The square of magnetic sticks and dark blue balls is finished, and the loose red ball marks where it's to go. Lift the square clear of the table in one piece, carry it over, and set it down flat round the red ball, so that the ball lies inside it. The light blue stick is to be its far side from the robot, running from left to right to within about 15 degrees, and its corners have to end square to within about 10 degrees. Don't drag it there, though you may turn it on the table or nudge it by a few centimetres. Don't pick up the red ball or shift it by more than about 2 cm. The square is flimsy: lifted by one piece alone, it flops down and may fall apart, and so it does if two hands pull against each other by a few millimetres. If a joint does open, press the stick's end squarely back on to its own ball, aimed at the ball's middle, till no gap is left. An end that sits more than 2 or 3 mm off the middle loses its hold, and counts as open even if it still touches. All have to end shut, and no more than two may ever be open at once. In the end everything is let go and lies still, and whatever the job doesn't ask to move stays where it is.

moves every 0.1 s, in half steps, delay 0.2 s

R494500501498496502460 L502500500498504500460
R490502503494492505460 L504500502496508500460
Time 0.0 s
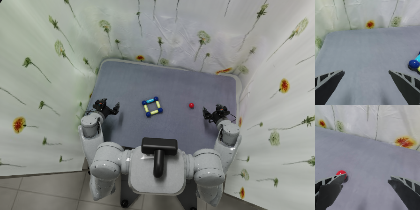C572 R587772336485560579598499519079e572755217 L434773346527561575595498468079e432754224

R481502508489484507464 L510498503490518501465
R471502511485476509484 L514498505484526501484
R465502513483472512494 L517498506482530504494
R463502513481472512500 L519498506482530504500
R459502514479472512500 L523498506482528502500
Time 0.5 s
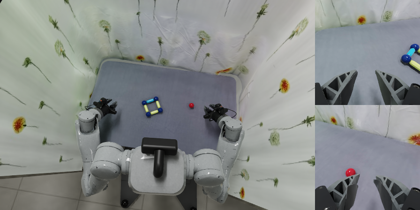C572 R580773337466567566592511536031e585752223 L438773346540569560586494450031e418751232

R457504514479472512500 L523500506480526500500
R455504514479472512500 L524502504480524500500
R453506514479472512500 L524502504480524500500
R455514510475474508500e593418570 L530504503478522500500
R449512513475474508500 L526508502476518502500e414390572
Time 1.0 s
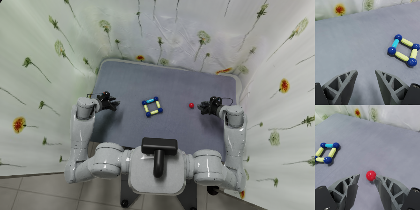C572 R567774340443571541578532554030e603742238 L446772347553577537572482433031e400738248

R443514513476474506500 L530514495472514503500
R435510516477478508500 L534514497474510498500
R457506514484486503500e522456568 L520512498484506499500
R461506516486490499500 L524512498484496499500e485452538
R443510513484492501500 L536512495480490498500e486442543
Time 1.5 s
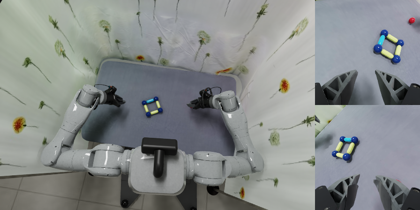C572 R552777342432572516565548559030e614729257 L454774346557581516566467432031e387719263

R439510514484490501500 L531514493480492500500
R439510514486494497500e497458575 L535516491482484498500
R435510516486500495500e493458573 L539516490482474496500
R459506510491498495500 L527512489488484499500
R465506509493500495500 L527512489490484499500
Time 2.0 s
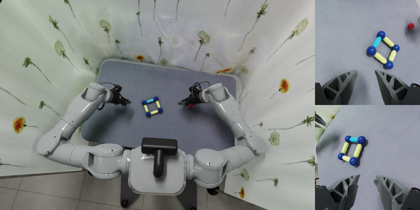C572 R538780344431572504563557553030e615722271 L462777345557581512574455449031e386712269

R455510508491506493500 L531514491488472497500
R444512505491508493500 L537518487486468495500e498492504
R448508505495508490500 L535516485486468497500e498490504
R452508502495508490500 L529516485488468499500
R452508500495508490500 L531514485488468499500
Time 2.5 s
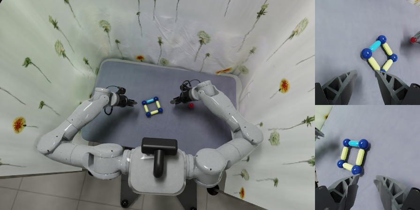C572 R527783346436577503569556545030e611719281 L470780343556581517582449474031e387713270

R456508500495510492500e485488532 L531518483488466499500
R458506500497510492500e487478533 L529516483490468497500
R480504502499504492500 L519510484492482499500
R478502502499504494500 L515510489494484499500
R480504502499508492500 L517508492494478499500
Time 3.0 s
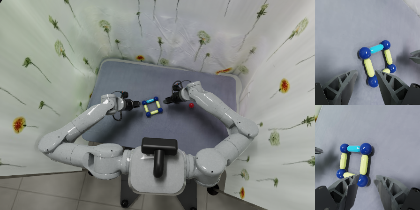C572 R517785346443582505577552537030e607718288 L476784340551582525585447503031e387715270

R476504498499506494500e490480523 L519510486492480499500
R484500499e496476518 L513506491496490498500
R492500503500502496500 L509506493496492498500
R490500503500506496500 L508506495496488500500
R488502501500506496500 L509506493496488500500
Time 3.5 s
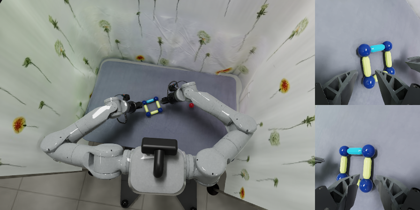C572 R514786347446584507581549533030e605716291 L478785339548583528583447516031e388717270

R488502499500504496500 L511504491496490498500
R488500499e493486515 L509504493496490498500
R488500499500502496500e493484515 L509506493496490498500
R492500501 L507504493498494500500
R494498501 L503504494
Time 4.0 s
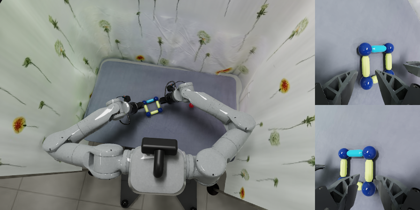C572 R511787347450586509584546529030e604715293 L480786339545584531581447526031e389719270

L502502498
hold
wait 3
R496514498 L506514501
R494528499500498500500 L513528505500498500500
R490538497 L516534505
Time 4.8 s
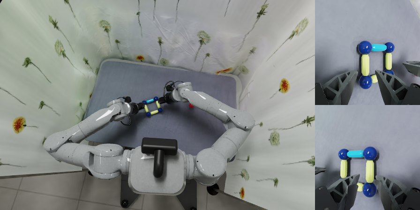C572 R510787347450586509584546530030e602715295 L482788338545584531581447526031e390722271

R490538497 L515532507
R488532497 L513528507
R494520499 L508516503
R494516499 L506512503
R494516501 L507512505
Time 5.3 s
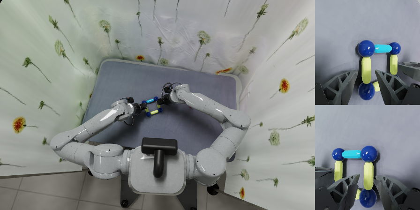C572 R508794347450586508584546530030e600717296 L484794339544584531581447527031e393727272

R494516499e493496509 L509512505
R496514500e495494509 L507508505
R498510502 L505508506
R496508502 L505508506
R496508502 L506508503
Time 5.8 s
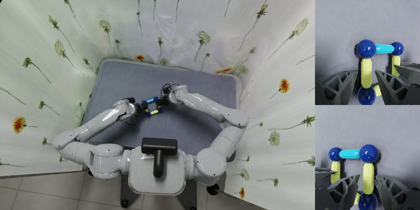C572 R507797347450586508584546530030e599717297 L486797341544584531581447527031e395730273

R496510500 L506506503
R498508500 L502504504
R498506498 L500500502
R500504500
R500504498
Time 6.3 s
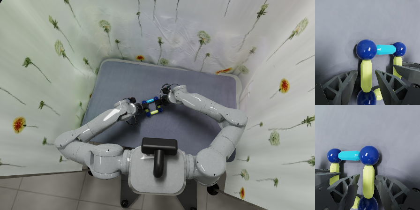C572 R506798347450586508584546530030e598718298 L487798341545584531580447527031e396731273

R502504498
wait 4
R502500502
hold
R502500502500498500493 L500498500500500500493
R502500502500498500493 L500498500500500500493
R500500502500500500486 L500500500500498500486
R500500502500500500486 L498500500500498500486
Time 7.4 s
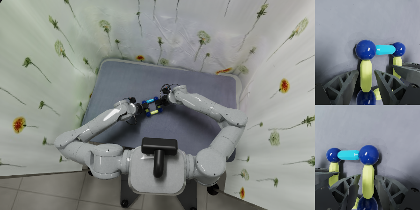C572 R506798347450586508584546530024e598718297 L487798341545584531581447527025e396731273

R500500502500500500488 L500500500500500500488
R500500500500500500489 L500500500500500500489
R500500500500500500493 L500500500500500500493
R500498500500500500493 L500500500500500500493
R500500500500500500493 L500502500500500500493
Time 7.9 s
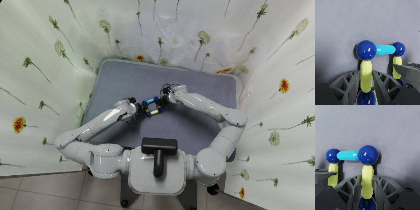C572 R506798347450586508584546530019e598718298 L487798341544584531580447527018e395731273

R500502500 L500504500
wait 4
R498502500
hold
hold
hold
R500494498 L502494500
R500488498 L502488500
R508482499 L508482501
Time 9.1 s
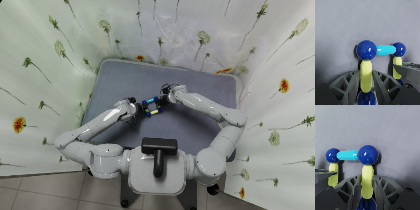C572 R506798347450586508584546530019e598718297 L487798341544584531580447527018e396731273

R514478503502502502490 L516478505500502498490
R522482504502504500490 L523482508502504498490
R524486502500506500490 L525486508
R522486502 L523488506500504500490
R522484502500504502490 L522486504500506500490
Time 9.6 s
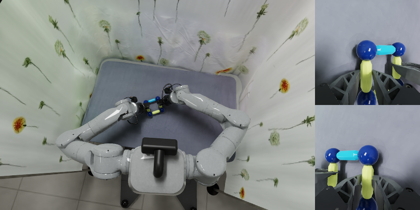C572 R510796347451587509585545528019e601716295 L491795341545584530581447526018e398733276

R522482502502504502490 L523484506
R520480502502504500490 L523482506502504500490
R520478502500504500490 L520480504
R518478502 L520480504500504500490
R520478502502504500490 L522480504
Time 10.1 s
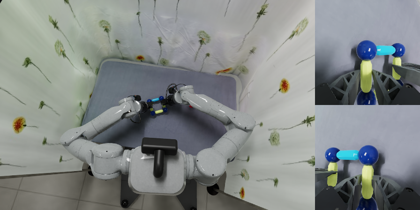C572 R516792346451586511585546525019e605714292 L496792342546584528582448523019e401735279

R520478502 L521480506500504498490
R516480503500504502490 L518482504
R512484503 L514486505
R506488503 L508490503
R502492502 L502494502
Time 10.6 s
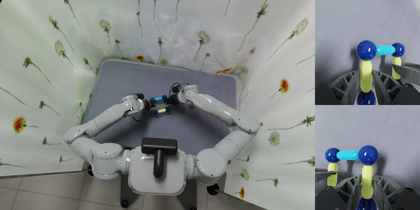C572 R520789347451586512586546522019e608712290 L500789342547584527582447521019e403736281

R498494500
R498494500
R498494502e500490504
R498494502
R500496502
hold
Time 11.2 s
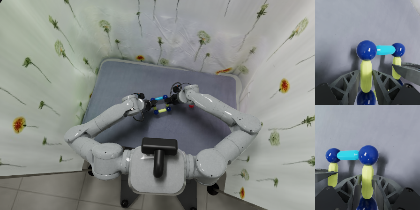C572 R520788347451586512586546523019e608711289 L501788342547584527582447521019e403736282

hold
hold
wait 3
R504502500 L506502499500502502490
R510504499500502500490 L512504501
R520506498500504498490 L522508500500504500490
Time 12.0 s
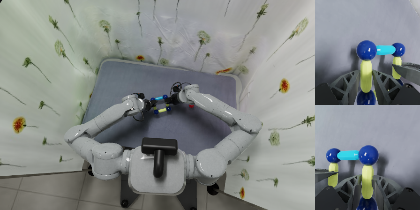C572 R521788347451586512586546522019e609710289 L501788343547584527583447521019e405737283

R524510498500506500490 L526510500500506500490
R528512497 L528512499500506500490
R530512495500504500490 L528510501500506500490
R528512495500506498490 L528512501500506500490
R528514495 L528512501500506500490
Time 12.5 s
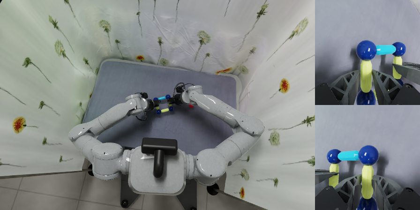C572 R527790347451586515587546519019e612710286 L507790343548584525583447517019e409740285

R528514495500504500490 L528512499500506500490
R530514495498506500490 L528510499500506500490
R530514495498506498490 L528510501
R528512495500506500490 L528512501500506500490
R528514497 L528512501500506500490
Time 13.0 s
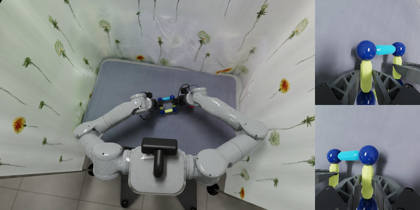C572 R533792347452586517588546515019e614709282 L514792344549584523584447513019e414742288

R530516495498504498490 L528512501500506500490
R528516495498506498490 L528512499500506500490
R528516495 L528514499500506500490
R522522496500504500490 L522518500
R516526497 L516522499e520516496
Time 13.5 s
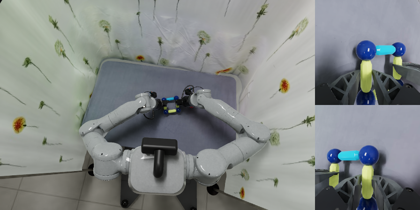C572 R539794346453586519588546512019e616709279 L519795344550584521584447510019e418744290

R508524495 L508520497e513514493
R506518497 L506516495
R502510500 L502508500
R502506500 L502504498
R502506498 L502504498
